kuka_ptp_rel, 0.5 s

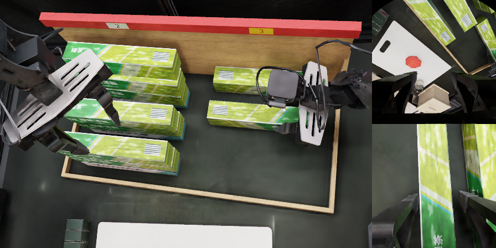R joints -62 6 49 74 31 -121, 251 -217 35, 7 61 -79, 99 -11 0, 53. L joints 23 16 -31 -11 101 -114, 138 42 304, -17 -17 -97, 70 -71 0, 52. Camera -17 -214 850, 29 22 -93, 6 -98 -21

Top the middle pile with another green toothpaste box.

R: PTP_REL {A1 0.04, A2 -0.10, A3 0.30, A4 0.66, A5 -0.23, A6 -0.66}
R: GRIP(23.8)
L: GRIP(52.5)
